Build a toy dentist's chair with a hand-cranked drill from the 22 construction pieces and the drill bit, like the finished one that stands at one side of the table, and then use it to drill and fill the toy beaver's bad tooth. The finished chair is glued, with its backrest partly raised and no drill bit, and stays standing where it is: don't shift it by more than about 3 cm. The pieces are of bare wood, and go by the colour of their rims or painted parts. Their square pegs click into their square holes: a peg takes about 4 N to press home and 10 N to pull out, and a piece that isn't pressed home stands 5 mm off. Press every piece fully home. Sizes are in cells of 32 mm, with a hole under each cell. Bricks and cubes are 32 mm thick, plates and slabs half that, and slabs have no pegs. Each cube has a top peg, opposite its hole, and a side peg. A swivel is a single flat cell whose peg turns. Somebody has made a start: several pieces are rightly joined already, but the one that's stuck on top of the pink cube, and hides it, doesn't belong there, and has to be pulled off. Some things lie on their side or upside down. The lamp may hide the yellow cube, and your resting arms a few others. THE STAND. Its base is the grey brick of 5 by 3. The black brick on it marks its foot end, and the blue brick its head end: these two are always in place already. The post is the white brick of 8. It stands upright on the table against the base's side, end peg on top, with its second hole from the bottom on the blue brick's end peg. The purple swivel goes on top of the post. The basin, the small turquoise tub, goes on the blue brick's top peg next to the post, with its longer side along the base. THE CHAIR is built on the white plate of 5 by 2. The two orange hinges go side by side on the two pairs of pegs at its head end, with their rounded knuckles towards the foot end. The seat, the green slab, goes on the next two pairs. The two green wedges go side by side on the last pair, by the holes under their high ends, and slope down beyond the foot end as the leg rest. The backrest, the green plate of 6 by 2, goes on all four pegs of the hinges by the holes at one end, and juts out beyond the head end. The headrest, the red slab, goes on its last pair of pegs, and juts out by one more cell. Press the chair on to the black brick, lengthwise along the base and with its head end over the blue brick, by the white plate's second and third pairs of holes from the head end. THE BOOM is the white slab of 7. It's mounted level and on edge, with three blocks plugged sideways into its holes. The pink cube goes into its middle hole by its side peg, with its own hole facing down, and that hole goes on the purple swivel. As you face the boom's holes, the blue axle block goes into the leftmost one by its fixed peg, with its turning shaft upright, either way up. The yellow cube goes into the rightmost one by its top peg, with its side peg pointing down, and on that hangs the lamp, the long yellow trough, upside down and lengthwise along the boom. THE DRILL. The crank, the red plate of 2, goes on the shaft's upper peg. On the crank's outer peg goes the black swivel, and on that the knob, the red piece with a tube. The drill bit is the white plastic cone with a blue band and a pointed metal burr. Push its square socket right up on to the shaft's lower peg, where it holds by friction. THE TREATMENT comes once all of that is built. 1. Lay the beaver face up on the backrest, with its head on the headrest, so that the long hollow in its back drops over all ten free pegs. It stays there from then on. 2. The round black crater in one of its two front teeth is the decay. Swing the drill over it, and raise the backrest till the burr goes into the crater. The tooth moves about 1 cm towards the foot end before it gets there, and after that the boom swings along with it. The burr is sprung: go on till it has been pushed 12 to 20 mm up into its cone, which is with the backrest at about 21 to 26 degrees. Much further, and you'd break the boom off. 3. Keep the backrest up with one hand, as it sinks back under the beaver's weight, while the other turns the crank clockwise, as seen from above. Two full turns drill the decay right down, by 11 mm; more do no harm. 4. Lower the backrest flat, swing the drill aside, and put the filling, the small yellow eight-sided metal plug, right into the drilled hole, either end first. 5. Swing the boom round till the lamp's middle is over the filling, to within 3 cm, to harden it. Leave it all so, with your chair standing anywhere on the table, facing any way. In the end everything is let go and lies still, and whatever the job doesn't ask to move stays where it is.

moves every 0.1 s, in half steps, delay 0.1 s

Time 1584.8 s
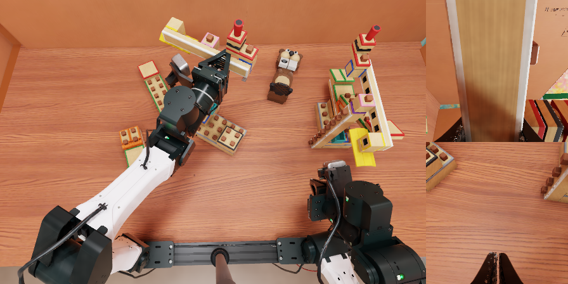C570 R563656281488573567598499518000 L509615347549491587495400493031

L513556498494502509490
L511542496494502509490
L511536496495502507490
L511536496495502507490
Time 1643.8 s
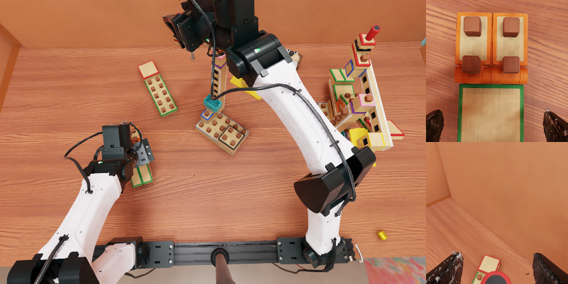C570 R479605367430528566568499573049 L438686311486588546594498533079

R500508500 L499494504
R500508500 L500496502
R498508500
R500508500
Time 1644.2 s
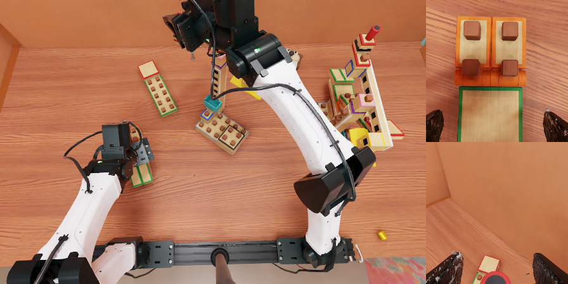C570 R479605367430528566569499573049 L438685312486587546595498533079

R500508500
R498510500
R498510500
R498510500
R498510500
R498510500
R498510500
R498508500
R498508500
R498508500
R498508500
R498508500
R498508500
R498508500
R498508500
R498508500
R498506500
R498508500
R498506500
R500506500
R500506500
R500506500
R500506500
R503504496 L500498498
R505502493 L500494498
R520498481 L501490494
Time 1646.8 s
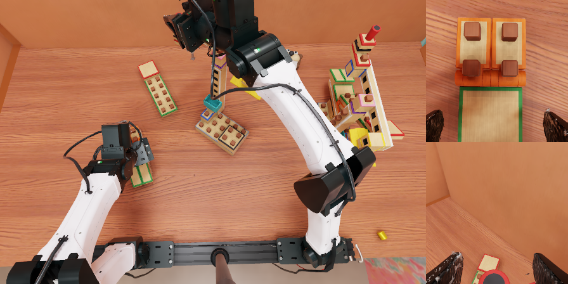C570 R480606367431529566569500572049 L438685312486587546595498533079

R533484467 L503488494
R554462449504502501500 L500496500
R573430436507504503500 L499506506
R565420445511504506500 L501512504
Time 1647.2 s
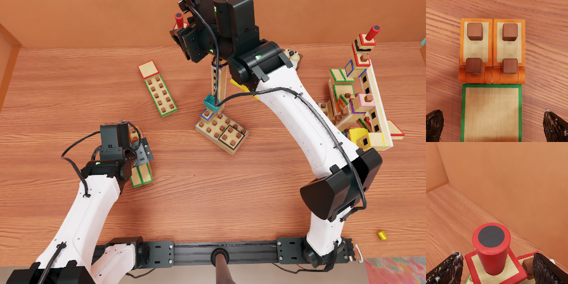C570 R483613364433535565570501572049 L438683311485587547595498533079

R569432446507506503500 L501514504
R571462446500508498500 L500518500
R575480447496510497500 L500518498
R577478445496512497500 L500518498
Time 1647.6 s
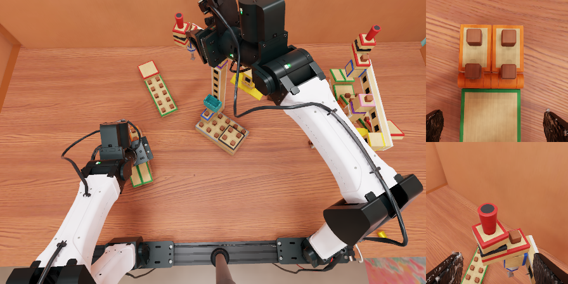C570 R494606356435535567572501569049 L438683312485586548594498533079

R580476440496514497500 L500518498
R580476440498514498500 L501516496
R579482439498514498500 L501516496
R579490439496514497500 L503516496
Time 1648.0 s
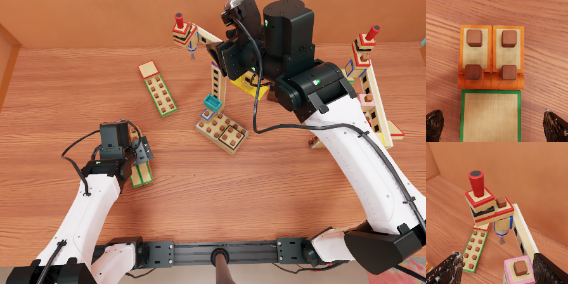C570 R505607347440541569576502564049 L438683313485586548594498533079

R574496441496514497500 L503516496
R572502440496514497500 L503516496
R573506436494514497500 L503516496
R571508438494514497500 L503516496
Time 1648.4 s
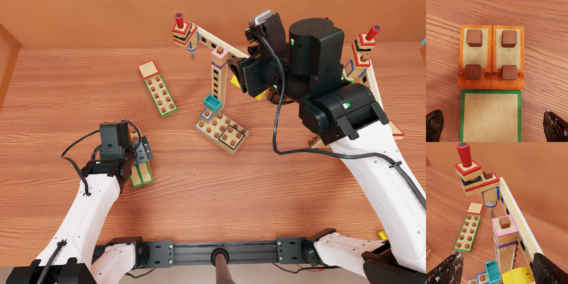C570 R516609338447546571581503559049 L438683313485586548594498533079

R567510437496516497500 L501514496
R565514437496514497500 L501510496
R564518439494514497500 L501508494
R562522440496514497500 L501508494
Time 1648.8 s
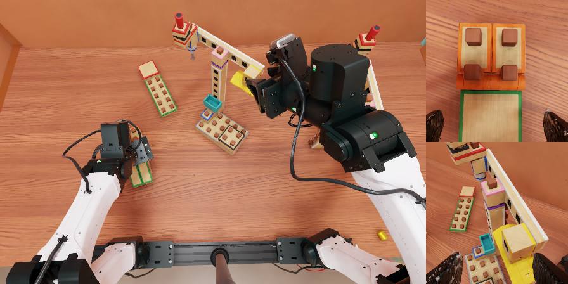C570 R526613328453551572585504553049 L438684313485587547594498533079

R560528440496514497500 L501508494
R558530440495514495500 L501508494
R556532439495514495500 L501508494
R554536441495514495500 L501508494
